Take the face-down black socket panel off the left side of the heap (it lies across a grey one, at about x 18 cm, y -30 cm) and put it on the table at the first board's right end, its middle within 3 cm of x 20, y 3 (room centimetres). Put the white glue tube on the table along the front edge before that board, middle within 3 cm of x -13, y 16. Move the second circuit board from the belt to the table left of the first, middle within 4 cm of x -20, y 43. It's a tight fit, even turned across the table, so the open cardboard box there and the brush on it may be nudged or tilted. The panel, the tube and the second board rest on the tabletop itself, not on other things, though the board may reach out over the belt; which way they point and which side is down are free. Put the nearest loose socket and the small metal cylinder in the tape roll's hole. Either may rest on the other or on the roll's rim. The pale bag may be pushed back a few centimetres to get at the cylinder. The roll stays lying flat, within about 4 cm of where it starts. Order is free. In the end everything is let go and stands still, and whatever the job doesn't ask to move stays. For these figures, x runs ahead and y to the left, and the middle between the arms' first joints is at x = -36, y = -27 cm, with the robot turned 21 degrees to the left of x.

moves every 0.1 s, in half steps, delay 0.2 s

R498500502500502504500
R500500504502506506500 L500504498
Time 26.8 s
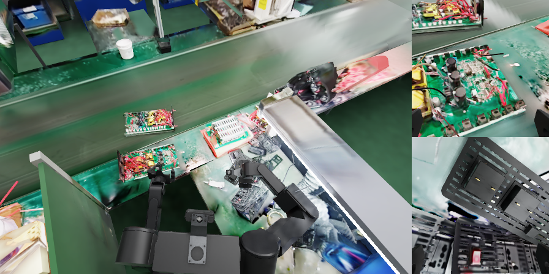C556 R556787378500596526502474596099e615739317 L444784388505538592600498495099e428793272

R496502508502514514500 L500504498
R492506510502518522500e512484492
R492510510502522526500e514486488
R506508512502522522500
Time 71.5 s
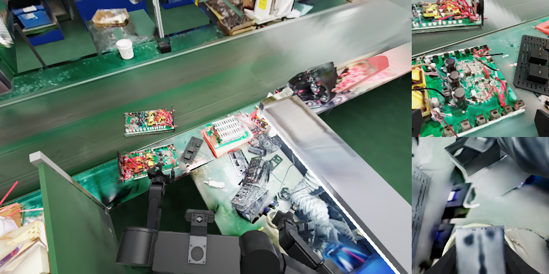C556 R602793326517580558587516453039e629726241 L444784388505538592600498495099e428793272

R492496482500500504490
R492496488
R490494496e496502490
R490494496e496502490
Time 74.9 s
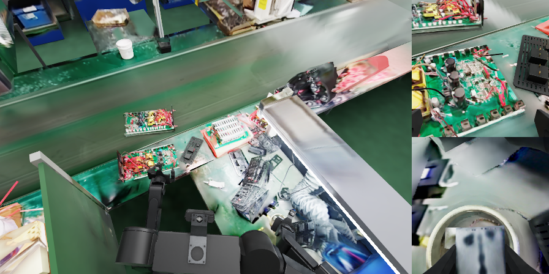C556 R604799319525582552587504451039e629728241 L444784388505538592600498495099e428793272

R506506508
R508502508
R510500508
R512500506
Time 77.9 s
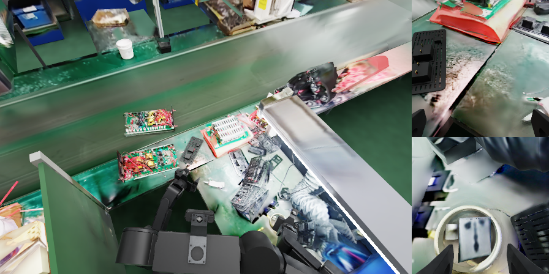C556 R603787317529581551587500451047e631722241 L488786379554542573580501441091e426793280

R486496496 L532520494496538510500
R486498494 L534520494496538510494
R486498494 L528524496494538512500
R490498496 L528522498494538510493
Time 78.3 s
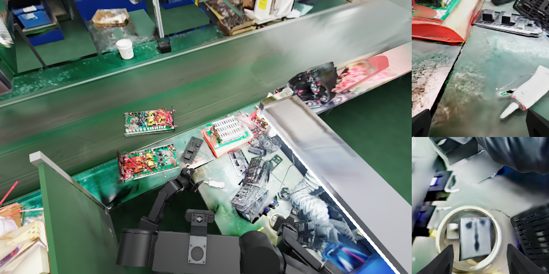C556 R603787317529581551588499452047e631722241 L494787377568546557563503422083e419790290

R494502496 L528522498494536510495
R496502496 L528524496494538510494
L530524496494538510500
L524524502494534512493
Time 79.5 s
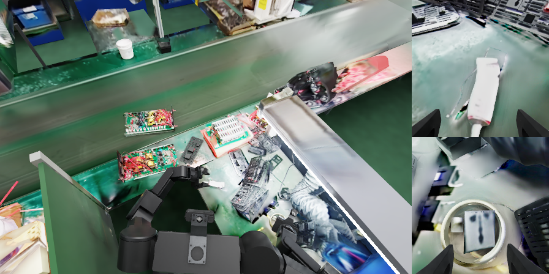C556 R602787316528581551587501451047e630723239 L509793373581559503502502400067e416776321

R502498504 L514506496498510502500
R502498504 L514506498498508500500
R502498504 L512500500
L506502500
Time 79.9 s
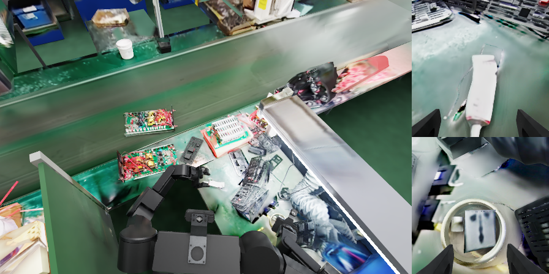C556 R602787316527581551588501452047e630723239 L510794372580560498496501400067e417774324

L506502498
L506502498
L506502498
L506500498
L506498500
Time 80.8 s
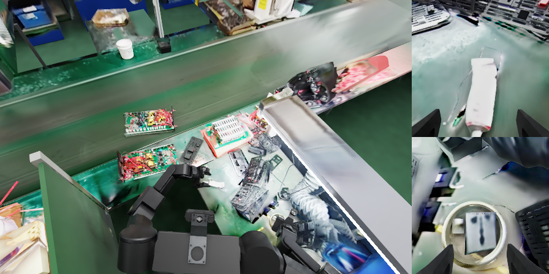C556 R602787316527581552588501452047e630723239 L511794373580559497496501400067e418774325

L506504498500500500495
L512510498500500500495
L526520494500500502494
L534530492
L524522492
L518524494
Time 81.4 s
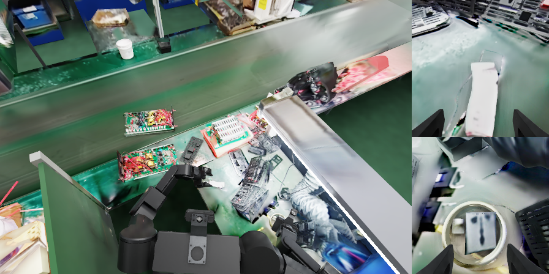C556 R602787316527581552588501452047e630723239 L514796373580559497495502400060e420775325

L512530496
L518530492
L516524490
L510522494
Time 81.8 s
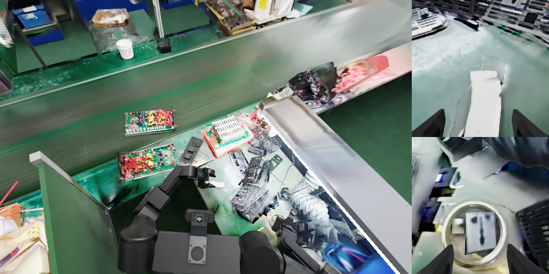C556 R602787316527581552588501452047e630723239 L519799372581559497495502400059e424776325

L506522496
L506522496
L506522494
L506520494
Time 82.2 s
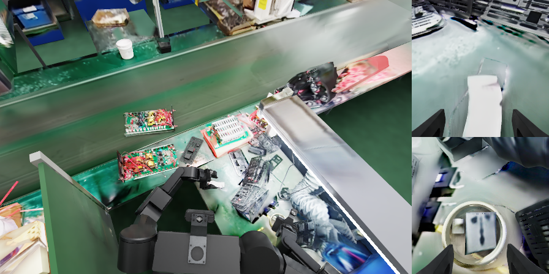C556 R602787316527581552588501452047e630723239 L521801372581559497495502400059e426777325

L504520494
L502516494
L498512494
L498510494
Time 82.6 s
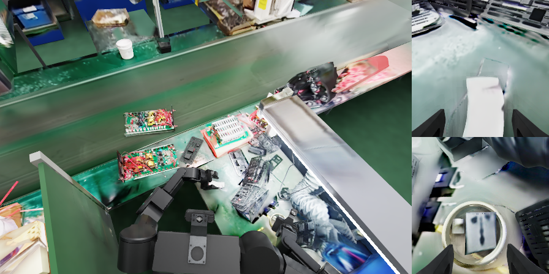C556 R602787316527581552588501452047e630723239 L523803372581559497495501400059e427777325

L498510494
L498506498
hold
hold
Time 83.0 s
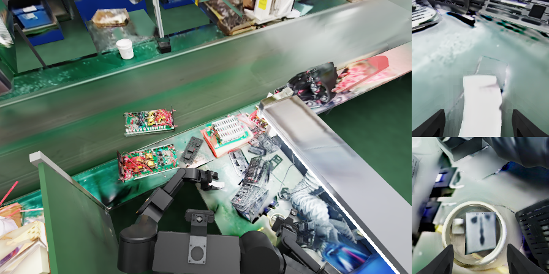C556 R602787316527581552588501452047e630723239 L522804371580559497495501400059e427777325

hold
L500500500500500500463
L500500500500500500463
L500500500500500500478
L500500500500500500490
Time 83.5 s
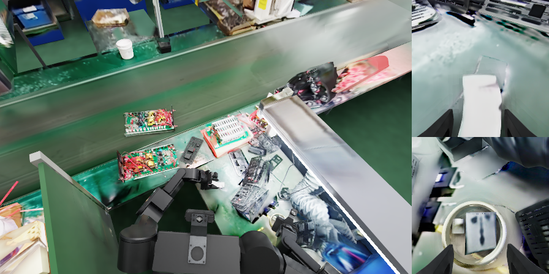C556 R602787316527581552588501452047e630723239 L522804371580559497495501400039e427777325

L500500500500500500490
L500500500500500500491
L500490500
L500480500
L494464500502494498490
L490448502502490498490
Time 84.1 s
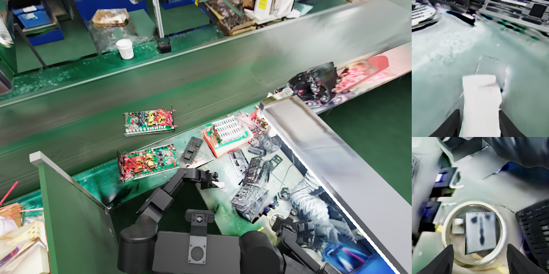C556 R602787316527581552588501452047e630723239 L522804371579561496496500400032e428778324

L478448502504482496490
L466456510506472496490
L450474504504464496490
L442484504504462498490
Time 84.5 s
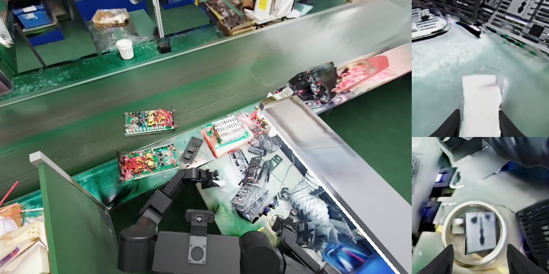C556 R602787316527581552588501452047e630723239 L522798371580560504506499400032e427780320

L442484504504462498490
L444478508506460498490
L442478506506460498490
L444478502506462498490
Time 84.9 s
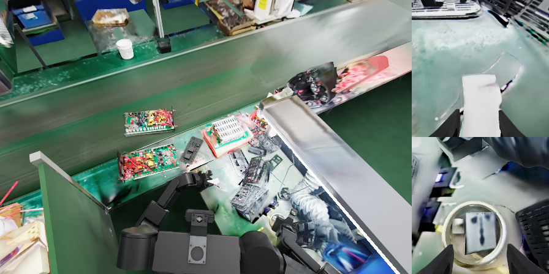C556 R602787316527581552588501452047e630723239 L513797372575560526534499406032e424786307

L446478504506462498490
L450476506506460496490
L450476506504460496490
L458474502504462494490
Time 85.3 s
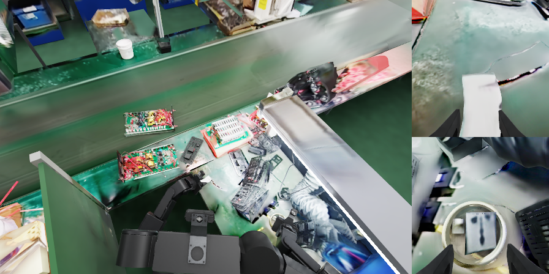C556 R602787316527581552588501452047e630723239 L499798374561561550563502422032e424790292

L456472504506462496490
L452476504504460496490
L454476504504460496490
L456478502504460496490
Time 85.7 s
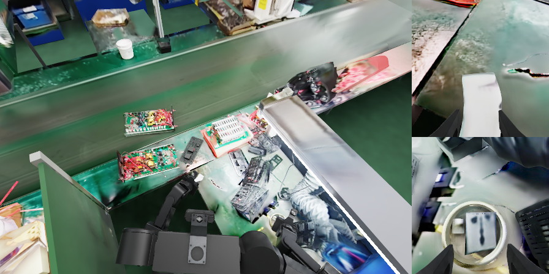C556 R602787316527581552588501452047e630723239 L491797375547561564580502440032e428793282

L454478504504460496490
L452480504502460496490
L450482504502460496490
L452482504504460496490e522502488
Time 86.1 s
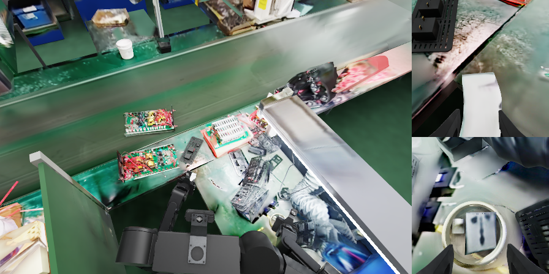C556 R602787316527581552588501452047e630723239 L482795376526560576594502466032e435795274

L450484502504460496490e514500494
L456484502504466500490
L446488498502464498490
L436492494502462496490
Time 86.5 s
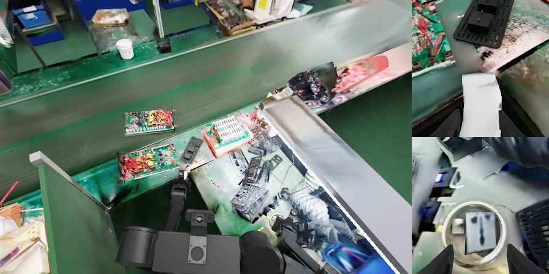C556 R602787316527581552588501452047e630723239 L469794377500559581600503498032e442795271

L448494496502474498490e482500506
L448496492500480498490e462500508
L440494494502482504490
L422492494504474504490
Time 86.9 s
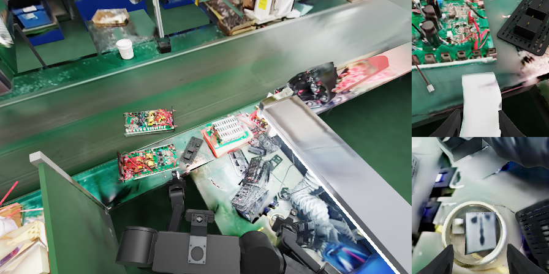C556 R602787316527581552588501452047e630723239 L461794375486560579598499519032e445795270

L416492492504472502490
L416494490502472500490e466498502
L414494486502472500490e460498506
L412490492504474504490
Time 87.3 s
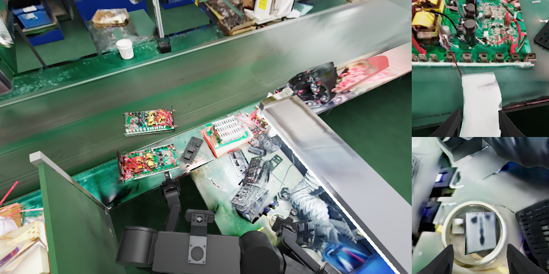C556 R602787316527581552588501452047e630723239 L449795373473560575594499535032e442795269

L414492490502472502490
L420494492502472502490
L446494496502482502490e474498510
L454494500502486502490e470498512
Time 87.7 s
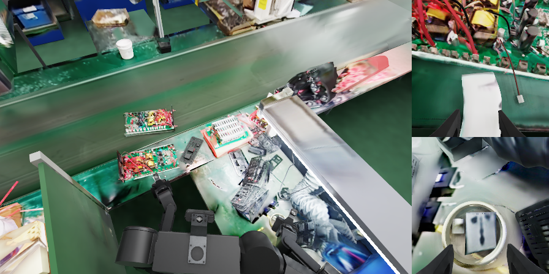C556 R602787316527581552588501452047e630723239 L434795370459560569586500552032e438795269

L452494502502488504490
L454496502502488502490
L456496500500488502490
L460496502500490502490
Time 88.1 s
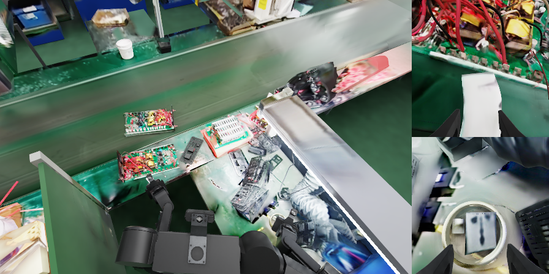C556 R602787316527581552588501452047e630723239 L426795369452559565580499560032e436795270

L464494504502490504490
L466494502502492504490
L470494502502492504490e474496512
L468494502502492502490e472496512
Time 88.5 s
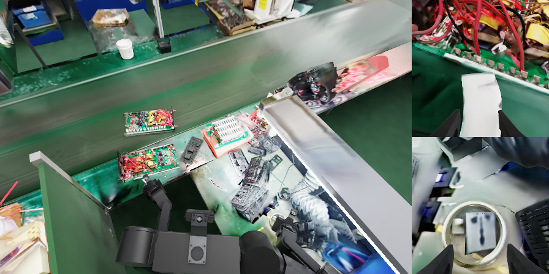C556 R602787316527581552588501452047e630723239 L422796368448560561576499565032e435794270

L472492508500496504490
L484494506
L486494506
L486494504
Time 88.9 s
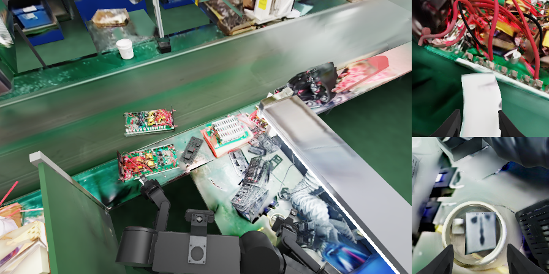C556 R602787316527581552588501452047e630723239 L418796367445559559573500568032e433794271

L486494504
L486494504
L486494504
L488494504
L494496502
L498500502
hold
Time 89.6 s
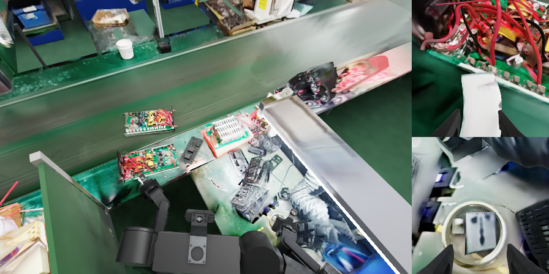C556 R602787316527581552588501452047e630723239 L417795368445559559573500568032e432794272

hold
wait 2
L498506498
L498512496
L496526494
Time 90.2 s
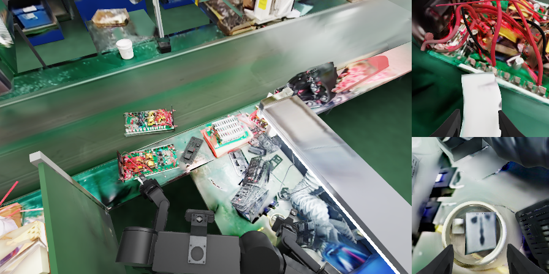C556 R602787316527581552588501452047e630723239 L417795368444559559573500569032e432794272

L496538492
L498542488
L498540486
L502528492
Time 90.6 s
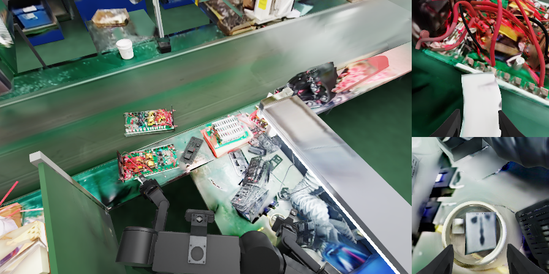C556 R602787316527581552588501452047e630723239 L416799369445557560573499568032e431794271

L502520492
L502514492
L502510492
L502510492498500498516
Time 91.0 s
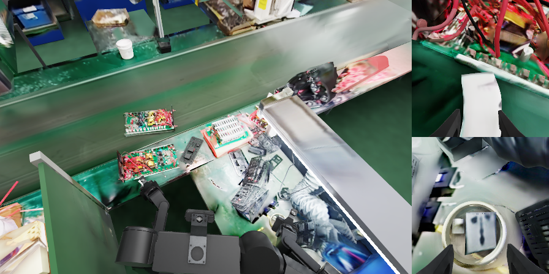C556 R602787316527581552588501452047e630723239 L416802368444558560573499568032e431794270

L504508492498500500516
L502508492498500500512
L504506494
L504504498
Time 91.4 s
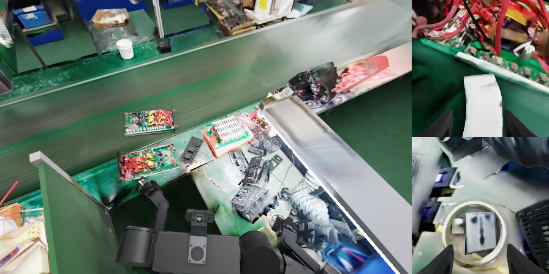C556 R602787316527581552588501452047e630723239 L416803368445558559573499569046e431794269

L504502500
hold
L502490500
L502480502
L512456522504502504500
L522434538508504506500
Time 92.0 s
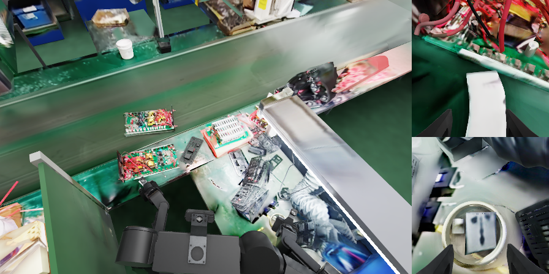C556 R602787316527581552588501452047e630723239 L415803367444559558573501569046e431794270

L540420572516510506500
L550416588518512510500
L550438584512512508500
L552466576508512504500
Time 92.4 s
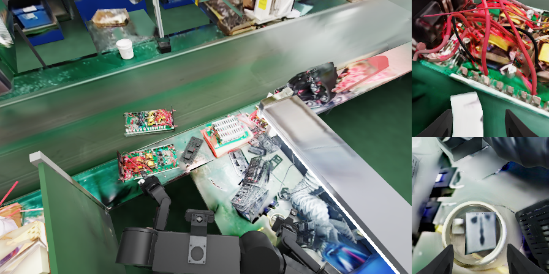C556 R602787316527581552588501452047e630723239 L417793374441553561574504568046e432794277

L544478568504510506500
L534488544502508502500e498492544
L534488550504510500500e492490546
L534492564502516502500
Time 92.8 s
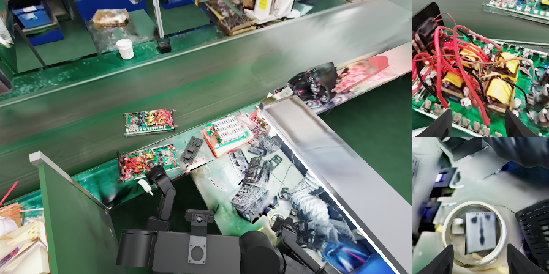C556 R602787316527581552588501452047e630723239 L424786387442547567577504564046e434793290

L532492576502516504500
L516486552502508504500
L518496548500510502500
L526500562502514500500
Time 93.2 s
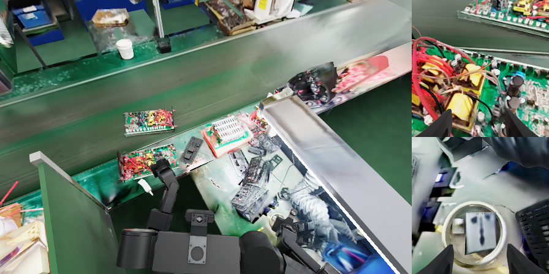C556 R602787316527581552588501452047e630723239 L431784400448546572582502557046e435791299

L528500576500516500500
L518492556502510502500
L518494552502510502500
L526502560500516500500
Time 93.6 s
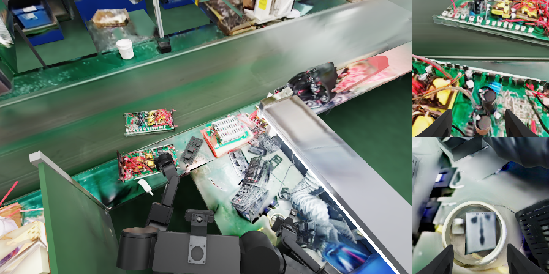C556 R602787316527581552588501452047e630723239 L434785410455546576586501550046e435789306

L528502572500516502500
L518490554502510502500
L520496552500510502500
L530500564500514500500
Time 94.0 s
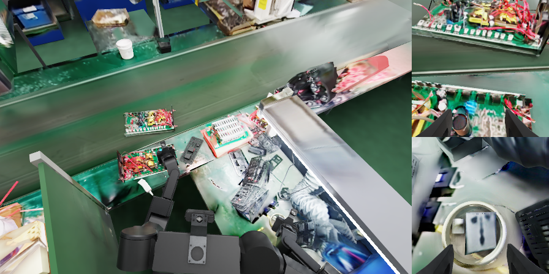C556 R602787316527581552588501452047e630723239 L439785422461545581590501543046e435785314

L532504574500516500500
L522492554502510500500
L518498548500508500500
L526502562500514500500
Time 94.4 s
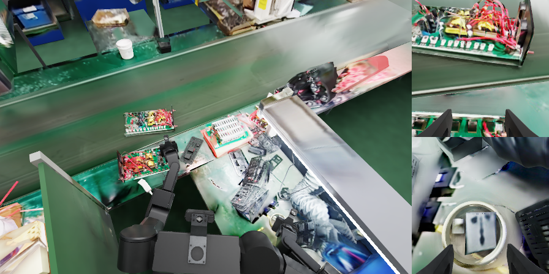C556 R602787316527581552588501452047e630723239 L442785432468544584594501535046e436781322

L526504570498514500500e500458558
L520492552500508500500
L520496542500510502500
L522502540500510500500
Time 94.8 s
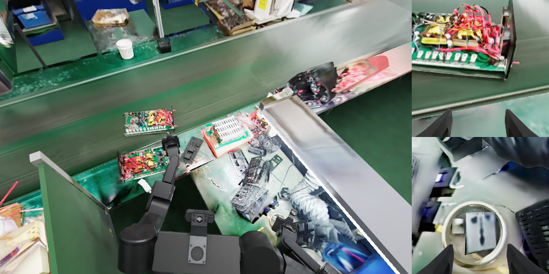C556 R602787316527581552588501452047e630723239 L445786443475544586596500528046e436775329

L516508536498508500500
L516494534500506500500
L514490528500504500500
L518494524500506498500
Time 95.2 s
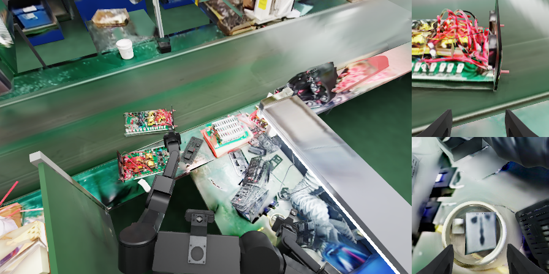C556 R602787316527581552588501452047e630723239 L447787450479544587597501523046e436771335

L520496520500506498500
L520496518
L520494518502504498500
L524492518502506498500
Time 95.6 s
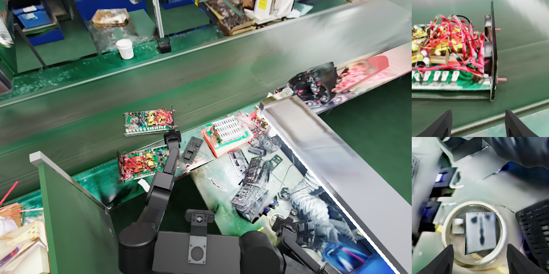C556 R602787316527581552588501452047e630723239 L448787454481544588598502521046e436768338

L518492514
L514492510
L516490508
L516490506
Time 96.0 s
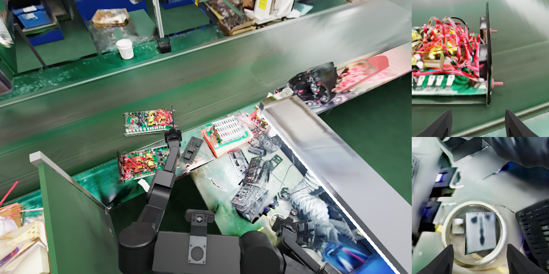C556 R602787316527581552588501452047e630723239 L449788456482544588598502519046e437766340

L516488506
L516488506
L516488506
L512490504
